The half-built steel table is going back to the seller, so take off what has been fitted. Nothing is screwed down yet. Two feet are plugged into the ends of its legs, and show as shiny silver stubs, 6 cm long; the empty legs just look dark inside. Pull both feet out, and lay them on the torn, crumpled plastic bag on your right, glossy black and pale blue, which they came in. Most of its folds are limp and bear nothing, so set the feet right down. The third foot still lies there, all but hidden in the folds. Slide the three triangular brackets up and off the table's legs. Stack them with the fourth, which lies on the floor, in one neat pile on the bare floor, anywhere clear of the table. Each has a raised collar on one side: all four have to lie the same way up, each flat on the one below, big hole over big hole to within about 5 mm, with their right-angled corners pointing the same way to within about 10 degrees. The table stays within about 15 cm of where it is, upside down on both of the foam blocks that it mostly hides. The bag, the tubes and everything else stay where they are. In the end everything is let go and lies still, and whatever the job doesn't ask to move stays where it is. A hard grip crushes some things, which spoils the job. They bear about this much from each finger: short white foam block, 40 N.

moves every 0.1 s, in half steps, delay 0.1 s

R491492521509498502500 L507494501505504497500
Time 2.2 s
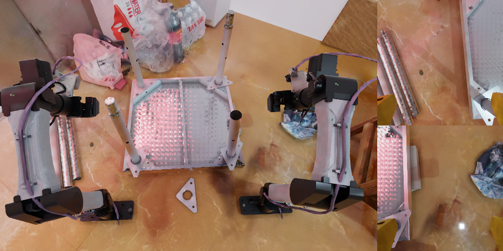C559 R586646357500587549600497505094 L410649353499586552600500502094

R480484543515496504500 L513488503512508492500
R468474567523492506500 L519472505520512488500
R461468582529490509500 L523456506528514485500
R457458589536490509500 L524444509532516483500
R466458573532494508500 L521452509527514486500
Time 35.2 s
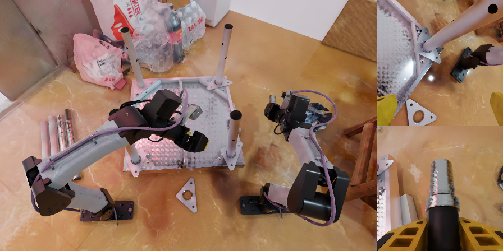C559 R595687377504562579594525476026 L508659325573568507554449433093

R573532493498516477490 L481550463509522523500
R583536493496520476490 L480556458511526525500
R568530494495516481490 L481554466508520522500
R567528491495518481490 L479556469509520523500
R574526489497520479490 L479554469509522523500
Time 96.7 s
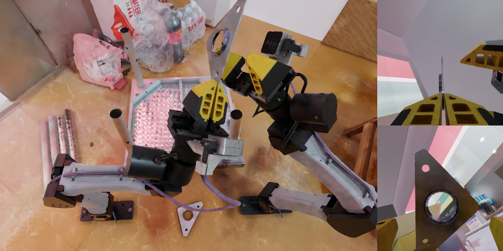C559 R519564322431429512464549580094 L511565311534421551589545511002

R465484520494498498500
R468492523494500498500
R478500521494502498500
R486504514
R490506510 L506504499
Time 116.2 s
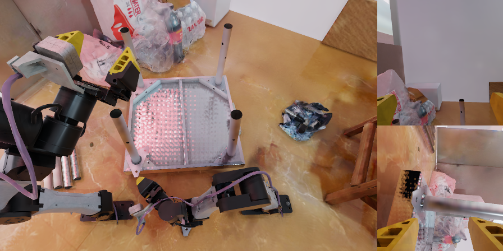C559 R457692303427508568487401497050 L465563330536462585592503462094

R507458514498514522500
R507462511498512519500
R504468508499508517500
R503478505498506512500
R503486503499502507500
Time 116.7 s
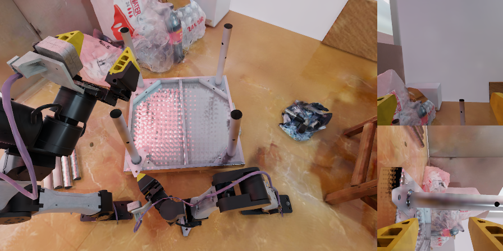C559 R458687305431501572495400497050 L465563330536462585592503462094

R500494500
hold
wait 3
R497520500
R493540502
R489570507
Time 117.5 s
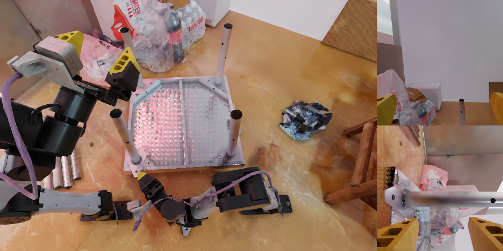C559 R458686305431499573498400498050 L465563330536462585592503462094

R485592509500496497500
R487588510
R483566517
R479544522498498506500
R481530520498498506500
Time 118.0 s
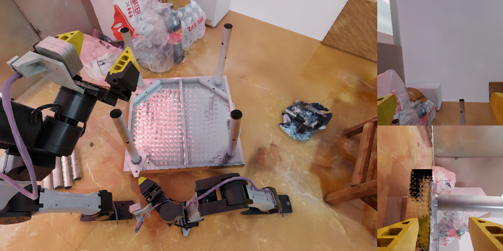C559 R456701306431501572495400497050 L465563330536462585592503462094

R481522520
R483518520
R482516522
R483518520
R489522514
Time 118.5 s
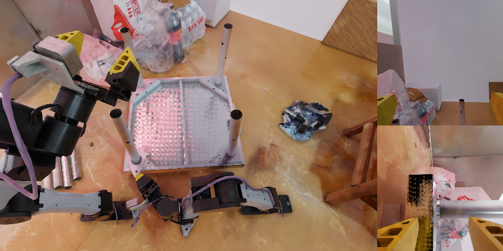C559 R452702310431499572499400498050 L465563330536462585592503462094

R491526511
R490528512499496494500
R487528515499496494500
R490528515499498494500
R494526511499498494500
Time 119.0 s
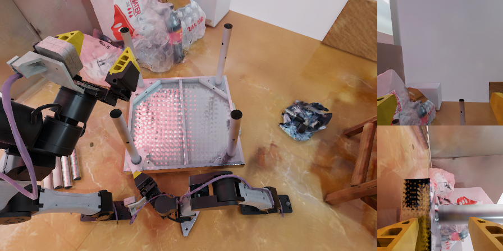C559 R450702312431498572501400498050 L465563330536462585592503462094

R498526506499498492500
R499526504499498492500
R499526504499498492500
R499526504499498492500
R499524504499498492500
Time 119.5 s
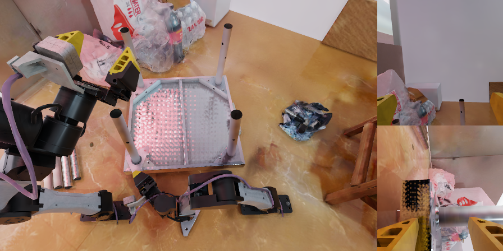C559 R450702312430498572500400498050 L465563330536462585592503462094

R500520503
R502512501
R500506500
hold
hold
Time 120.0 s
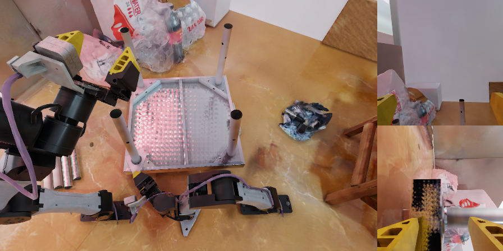C559 R449705313430501571497400498050 L465563330536462585592503462094

hold
hold
hold
R502498501500500503460
R502498501500500503460
R502498501500500503468
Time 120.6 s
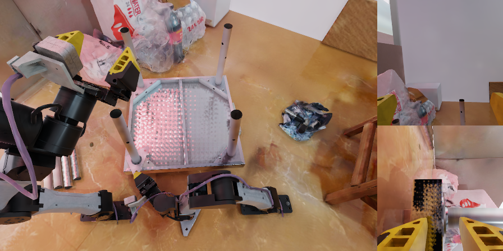C559 R449705313430501571497400498011 L465563330536462585592503462094

R500496500500500503488
hold
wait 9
R502478501
R502456501
R503414503502500504499
